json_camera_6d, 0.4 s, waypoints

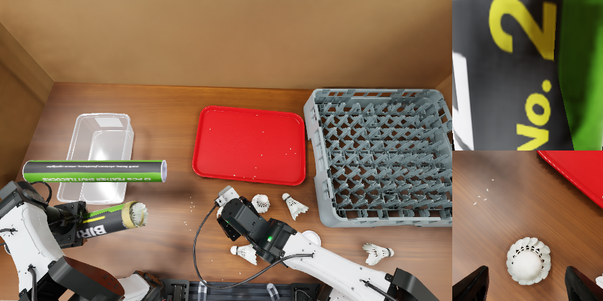R 8 183 775, -38 -8 92, 78 -56 27, 56. L -402 218 725, 6 41 91, -16 -90 41, 68. Camera 891, 1 -41 -91
{"right": {"position": [0.008, 0.183, 0.775], "rotation": [-0.495, -0.823, -0.278, 0.781, -0.562, 0.274], "gripper": 0.056}, "left": {"position": [-0.402, 0.218, 0.725], "rotation": [-0.985, 0.171, -0.017, -0.163, -0.896, 0.414], "gripper": 0.068}}

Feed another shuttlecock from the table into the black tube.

{"right": {"position": [0.003, 0.192, 0.804], "rotation": [-0.522, -0.813, -0.256, 0.769, -0.579, 0.272], "gripper": 0.056}, "left": {"position": [-0.401, 0.218, 0.726], "rotation": [-0.985, 0.170, -0.018, -0.162, -0.894, 0.418], "gripper": 0.027}}
